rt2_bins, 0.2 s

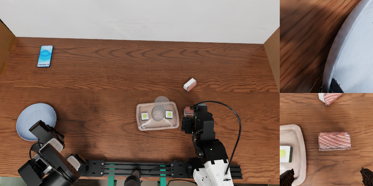R 221 -253 139, 67 -11 -73, -6 -99 9, 71. L 162 446 20, 35 51 -79, 45 65 62, 5. Camera 1 0 919, 40 0 -92, 2 -100 1

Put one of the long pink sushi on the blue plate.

0 134 110 116 133 149 124 42 132 132 140 133 124 128 255
